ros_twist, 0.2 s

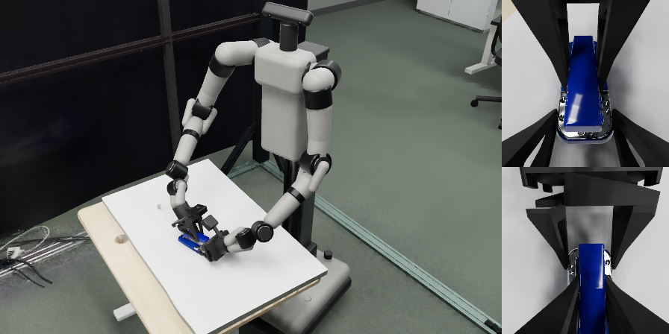R 462 -49 45, 0 64 -76, 100 0 1, 23. L 461 -18 17, 0 -82 -57, -100 0 -1, 56. Base. Camera 1396 920 1255, -65 -51 -56, -62 78 0

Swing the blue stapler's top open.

right_twist: {linear: {x: -0.002, y: -0.017, z: 0.045}, angular: {x: 0.01, y: 0.03, z: -0.05}}
right_gripper: {position: 0.021}
left_twist: {linear: {x: 0.003, y: 0.003, z: 0.002}, angular: {x: 0.00, y: 0.00, z: 0.00}}
left_gripper: {position: 0.016}
cmd_vel: {linear: {x: 0.000, y: 0.000}, angular: {z: 0.00}}
